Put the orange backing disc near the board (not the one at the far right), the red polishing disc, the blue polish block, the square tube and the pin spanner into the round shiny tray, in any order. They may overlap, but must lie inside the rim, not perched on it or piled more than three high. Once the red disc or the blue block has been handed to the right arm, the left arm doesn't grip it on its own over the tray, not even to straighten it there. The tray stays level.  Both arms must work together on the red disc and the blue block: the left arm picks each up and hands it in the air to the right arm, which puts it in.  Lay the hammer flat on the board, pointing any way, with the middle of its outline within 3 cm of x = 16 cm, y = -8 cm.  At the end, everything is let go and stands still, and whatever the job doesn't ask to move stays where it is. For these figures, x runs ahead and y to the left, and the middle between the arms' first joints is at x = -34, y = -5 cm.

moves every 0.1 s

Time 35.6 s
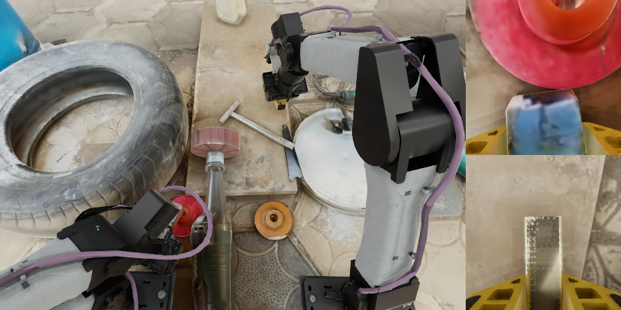C561 R529639372494592540598499518022 L458654276506599516594500465051

hold
R500503499
R500504499
R500504499
R500504499
R500504499
R500504499
R500504499
R500504499
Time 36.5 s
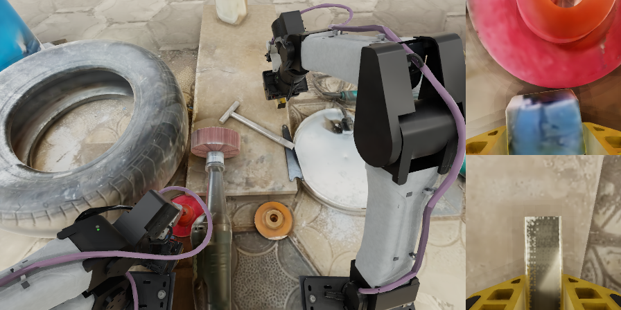C561 R529638372493591540598499518022 L458654275506599516594500465051

R500504499
R500503499
R500502500
R500502500
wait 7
R510498489493489500500 L498493497499500502500
R519495478487478500500 L495487494497500503500
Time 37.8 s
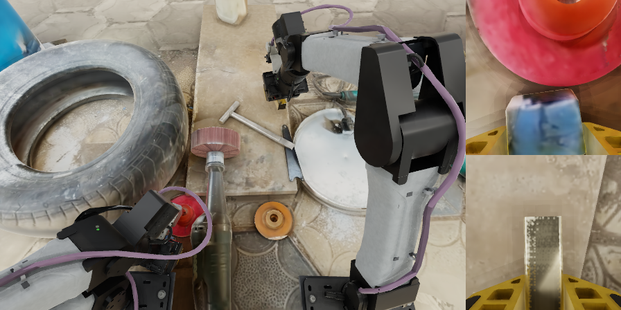C561 R530639371492592538597499523022 L458654275505599515594500466051

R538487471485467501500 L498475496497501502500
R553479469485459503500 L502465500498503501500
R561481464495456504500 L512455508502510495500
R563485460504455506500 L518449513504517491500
